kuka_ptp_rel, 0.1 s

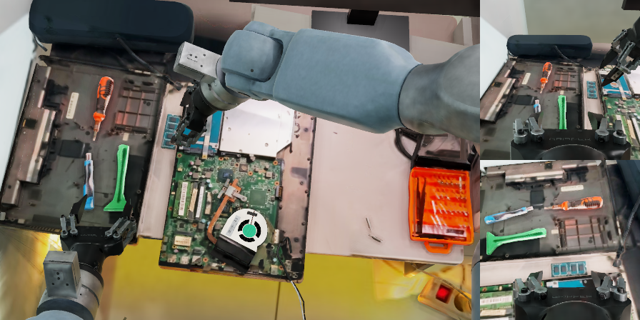R joints 19 77 -88 64 70 -26 -22, 534 83 59, 7 45 -89, 97 -24 -5, 75. L joints 90 -65 -16 -120 -24 24 -21, 387 193 104, 81 -7 -58, -9 -100 0, 69. Camera 114 -13 1063, 33 -1 -94, -4 -100 0

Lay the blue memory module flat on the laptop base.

R: PTP_REL {A1 0.10, A2 0.39, A3 -0.12, A4 -0.19, A5 -0.06, A6 -0.37, A7 0.10}
R: GRIP(75.8)
L: PTP_REL {A1 0.10, A2 0.02, A3 -0.04, A4 -0.12, A5 0.00, A6 0.00, A7 -0.03}
L: GRIP(70.4)
